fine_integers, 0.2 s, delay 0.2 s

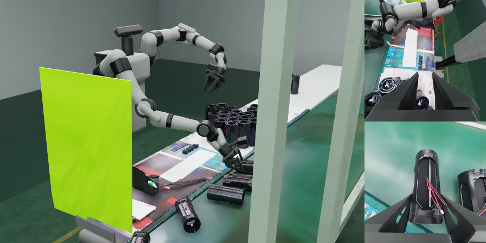R 652 -6 43, 65 30 -70, 41 -91 0, 63. L 344 195 307, -17 -68 -71, -97 -1 24, 31. Camera 1313 -1445 828, -53 77 -34, 82 57 0
65205,-589,4291,-26891,-5835,-11325,6315,34394,19547,30692,17976,-16119,4686,3107

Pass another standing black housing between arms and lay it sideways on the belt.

65352,-954,4464,-26956,-5795,-11336,2240,34356,19769,30323,18038,-16211,4666,3160
